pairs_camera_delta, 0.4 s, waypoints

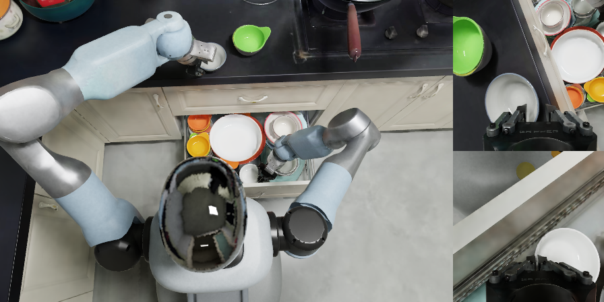R 152 145 1413, -29 53 80, -79 -61 12, 4. L -70 -272 975, 19 -3 98, -28 96 9, 29. Camera 1645, 0 -31 -95

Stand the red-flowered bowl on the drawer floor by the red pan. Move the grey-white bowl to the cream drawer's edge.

R: position x=+4 y=+5 z=+18 rotation rx=+0.3 ry=+0.4 rz=-0.1 grip=+16 | L: position x=+0 y=+0 z=+0 rotation rx=+0.1 ry=-0.1 rz=+0.1 grip=+1
